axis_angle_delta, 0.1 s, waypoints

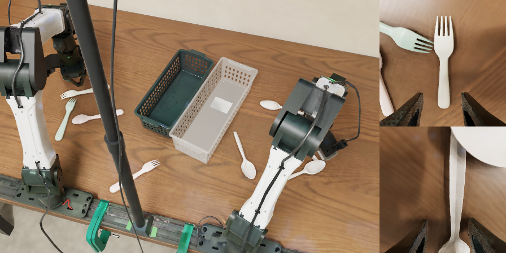R 356 -376 13, 0 0 -100, -76 65 0, 41. L 364 331 74, 0 0 -100, 86 51 0, 41. Camera -278 -197 977, 52 14 -84, 26 -97 0

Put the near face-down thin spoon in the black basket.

right position: -0.3 0.2 -0.2; rotation: 0.42 0.75 0.52 1.1; gripper: 0.0
left position: 0.0 0.0 0.0; rotation: 0.82 -0.52 -0.25 0.4; gripper: 4.0
